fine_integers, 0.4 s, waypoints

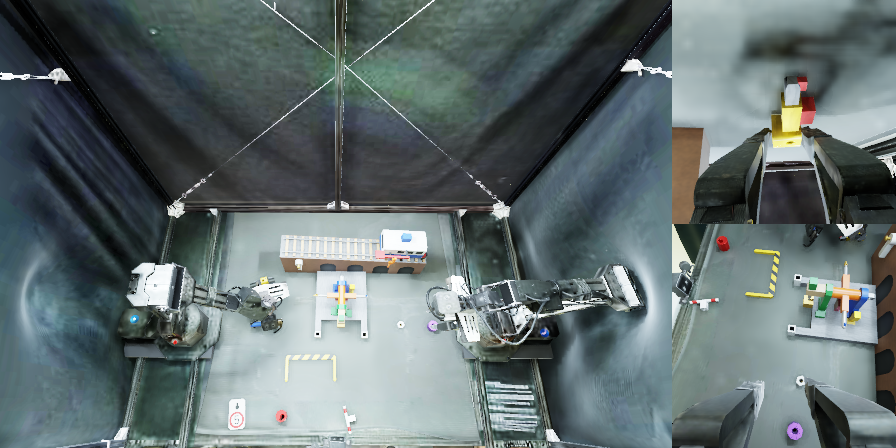R -27 -235 285, -6 59 -81, 99 12 1, 31. L 148 243 21, 59 16 -79, -26 97 0, 21. Camera -228 7 1228, 44 0 -90, 0 -100 0
-2721,-23543,28524,-17353,-19560,-5795,3053,14825,24339,2136,-3257,24689,1163,2135

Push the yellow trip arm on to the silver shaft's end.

-2719,-23547,28508,-17360,-19570,-5789,3120,13964,24314,4535,-2907,24969,1548,930
